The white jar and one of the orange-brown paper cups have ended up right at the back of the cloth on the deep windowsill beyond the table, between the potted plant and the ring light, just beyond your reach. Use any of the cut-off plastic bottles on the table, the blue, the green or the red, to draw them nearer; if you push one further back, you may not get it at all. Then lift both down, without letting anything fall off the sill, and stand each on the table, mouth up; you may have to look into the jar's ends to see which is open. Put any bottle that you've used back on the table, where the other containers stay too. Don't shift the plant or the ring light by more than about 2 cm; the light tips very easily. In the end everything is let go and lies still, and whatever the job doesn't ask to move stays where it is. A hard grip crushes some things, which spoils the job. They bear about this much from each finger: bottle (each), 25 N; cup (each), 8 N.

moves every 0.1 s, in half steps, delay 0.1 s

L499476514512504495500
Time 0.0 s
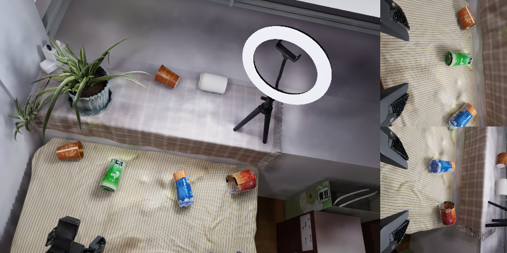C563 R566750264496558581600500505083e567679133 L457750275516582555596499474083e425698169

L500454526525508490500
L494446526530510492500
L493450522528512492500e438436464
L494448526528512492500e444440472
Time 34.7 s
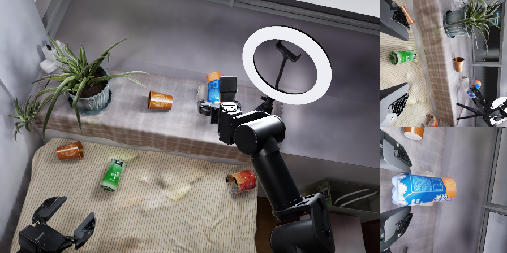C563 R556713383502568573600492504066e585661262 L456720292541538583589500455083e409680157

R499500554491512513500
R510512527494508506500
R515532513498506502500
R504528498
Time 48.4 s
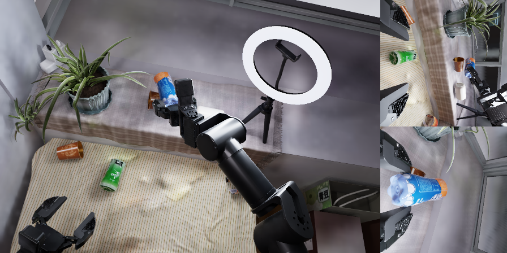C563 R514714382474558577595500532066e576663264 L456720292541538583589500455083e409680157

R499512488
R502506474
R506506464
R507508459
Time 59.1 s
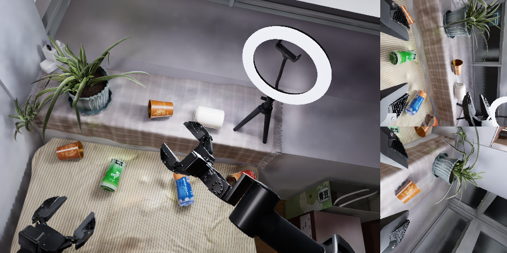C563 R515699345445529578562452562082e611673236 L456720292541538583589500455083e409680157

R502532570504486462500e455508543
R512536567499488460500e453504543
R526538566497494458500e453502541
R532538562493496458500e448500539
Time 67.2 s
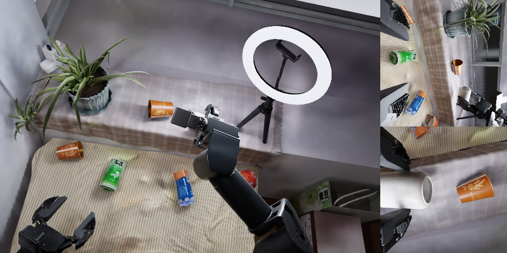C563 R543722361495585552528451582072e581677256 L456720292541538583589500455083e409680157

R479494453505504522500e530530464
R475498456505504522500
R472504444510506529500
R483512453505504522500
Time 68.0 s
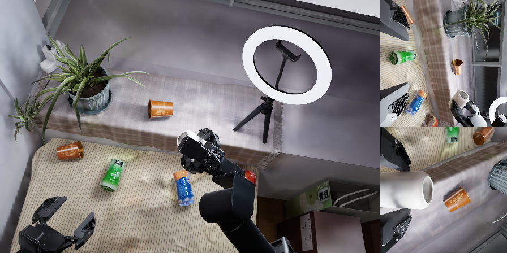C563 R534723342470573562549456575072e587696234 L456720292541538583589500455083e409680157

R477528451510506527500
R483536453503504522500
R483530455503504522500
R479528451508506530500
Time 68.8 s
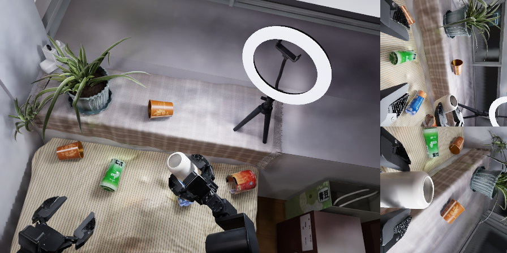C563 R524732326453552571566467567072e580709202 L456720292541538583589500455083e409680157

R487542461503506520500e504498438
R479542459508506524500
R479548457501504520500
R482550463501504522500
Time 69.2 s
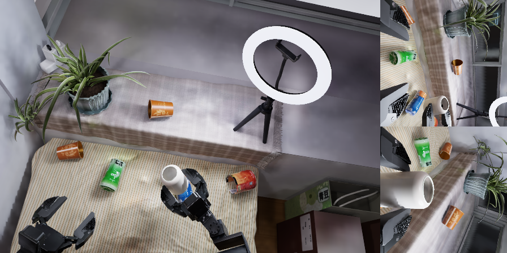C563 R519739318447540575573476564072e578710188 L456720292541538583589500455083e409680157

R476546465508506526500e498494462
R482556463503506520500e508494473
R477558461501504520500
R471554462506504524500
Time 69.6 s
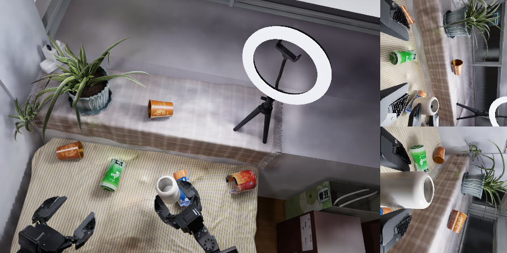C563 R515746312444527579578485560072e577709181 L456720292541538583589500455083e409680157

R476556463501504520500
R480560469501504518500e497504512
R480558473505504518500e498506528
R482560473503500512500
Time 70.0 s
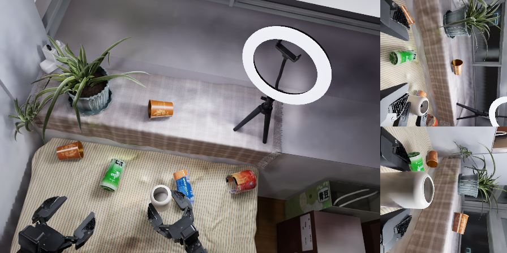C563 R510755306444514581582495557072e573710181 L456720292541538583589500455083e409680157

R489552483499500508500
R494542492
R498538496500502502500e502504534
R498532496e506502536
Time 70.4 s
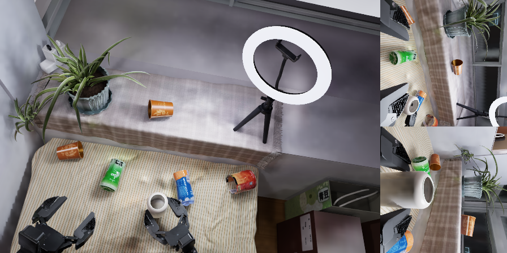C563 R508764303444510582582499557072e571711186 L456720292541538583589500455083e409680157

R496528494500498502500
R498522496
R498520498
R500518498e505500522
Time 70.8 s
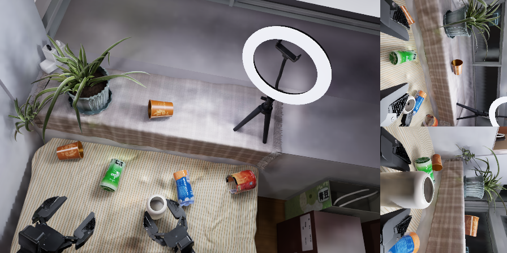C563 R507768303443509582582499557072e570712192 L456720292541538583589500455083e409680157

R498518498e510500523
R500518498
R500512498
R500506500
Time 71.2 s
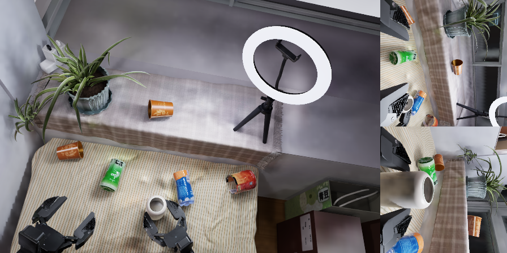C563 R507771302443509582582499557072e571712195 L456720292541538583589500455083e409680157

hold
hold
hold
R500500498500500500514
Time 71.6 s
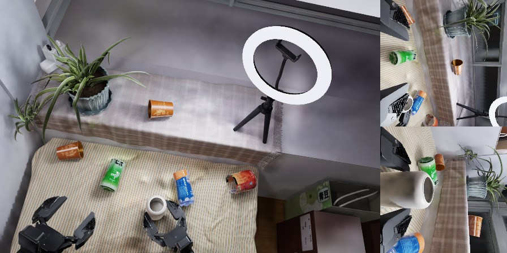C563 R507772302443509582582499557072e570712195 L456720292541538583589500455083e409680157

R500500500500500500511
R500500500500500500509
R500502498500500500505
hold
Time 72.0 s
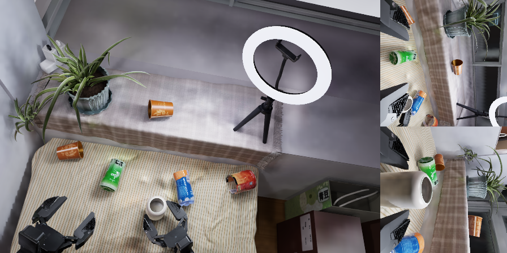C563 R507771302443509582582499557081e571712195 L456720292541538583589500455083e409680157

hold
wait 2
R517488479
R531474456
R530482460
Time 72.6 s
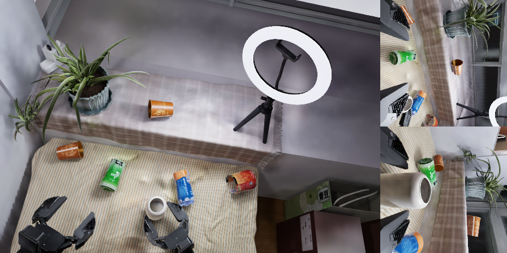C563 R509770300443509582582499557082e573711193 L456720292541538583589500455083e409680157

R522464465
R528444462
R530424460
R520410469
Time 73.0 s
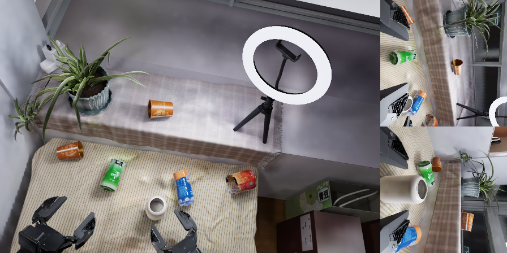C563 R514762292443510582582499557082e583707182 L456720292541538583589500455083e409680157

R509438483e546474473
R502476494
hold
hold
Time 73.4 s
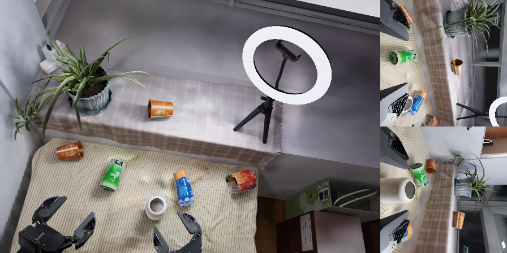C563 R516752289443509582582500557082e591703176 L456720292541538583589500455083e409680157

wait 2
L500498504502500498500e500502502
L501490516505496492500e503510508
L504478536507490484500e507524516
L503464554510482475500e512538527
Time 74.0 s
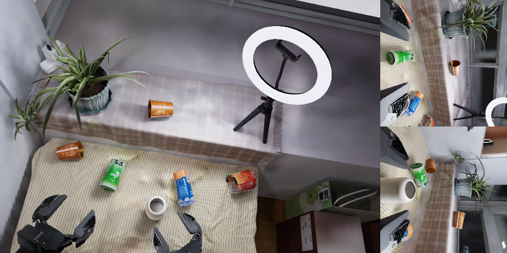C563 R516752289443509582582500557082e591703176 L456719294541534584590497457083e410681158

L500452570516478467500e516548537
L495448580515474459500e519554547
L486444591515470453500e522560559
L480440599515468447500e527564570
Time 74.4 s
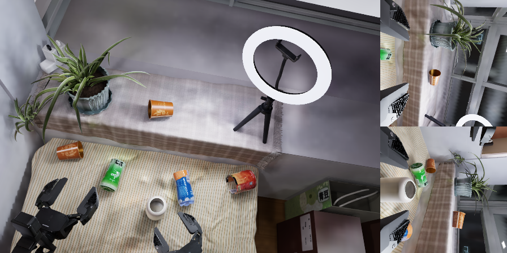C563 R516752289443509582582499557082e591703176 L455709308532517593593478472083e413691166

L477448604510466441500e529564582
L475458606504464436500e532562594
L477474606498466432500e533556604
L485490605492470432500e535548612
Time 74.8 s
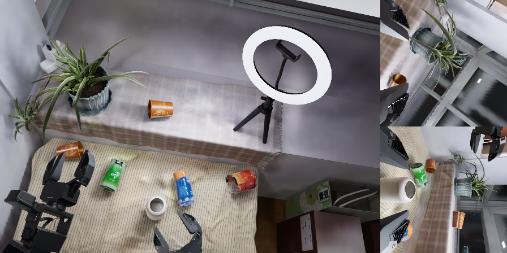C563 R516752289443509582582499557082e591703176 L448701329510504599580440494083e419702183

L499508606484474431500e536538622
L521524603478478431500e538528628
L544536597470482434500e539516632
L570544590462490436500e539502632
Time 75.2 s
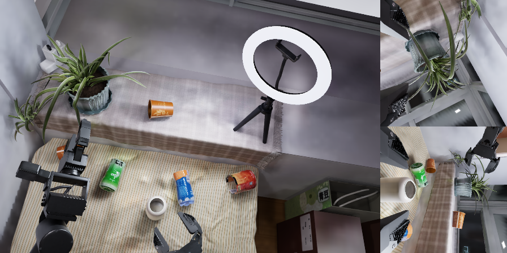C563 R516752289443509582582499557082e591703176 L448706349494518598541411519083e425709206

L591540578460496442500e536490630
L604538563457500449500e536478626
L617534547453504455500e536468620
L620522528454506463500e533460612
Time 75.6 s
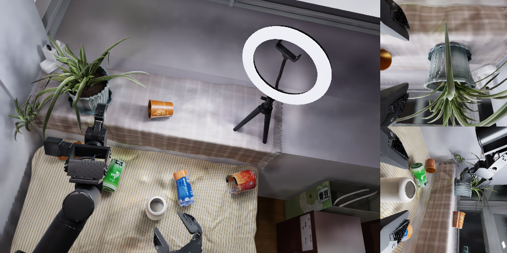C563 R516752289443509582582499557082e591703176 L465717363504550586503413550083e432707231

L617512513454508469500e531454602
L608504499456510473500e528450590
L594494492461510478500e525450579
L579490485465508484500e522452567
